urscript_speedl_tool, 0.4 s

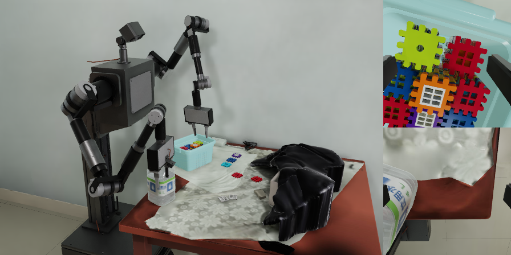R -117 702 1312, 1 100 1, -36 1 -93, 82. L 51 731 1888, 12 98 14, 87 -3 -50, 65. Camera 881, 0 34 94, 100 0 0

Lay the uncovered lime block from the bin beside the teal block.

speedl(in_tool([0.000, 0.000, 0.000, 0.00, 0.00, 0.00]), a=5) # right
rq_move(1) # right
speedl(in_tool([0.002, -0.049, 0.004, -0.01, 0.03, 0.59]), a=5) # left
rq_move(52) # left
